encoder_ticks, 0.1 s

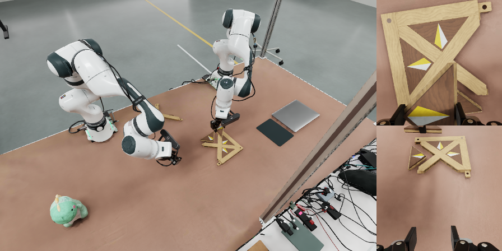R joints 12 12 5 -123 51 130 -114, 522 -238 191, -7 61 -79, 99 10 -1, 48. L joints -27 23 -17 -115 11 136 -50, 447 115 120, 2 0 -100, -2 -100 0, 65. Camera 1061 -512 1104, -56 36 -75, 53 85 1
2188,2185,2102,653,2625,3531,750,48,1738,2306,1850,744,2176,3600,1479,65

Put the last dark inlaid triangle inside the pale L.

2188,2185,2102,653,2625,3531,750,48,1669,2496,1870,1028,2193,3486,1403,25
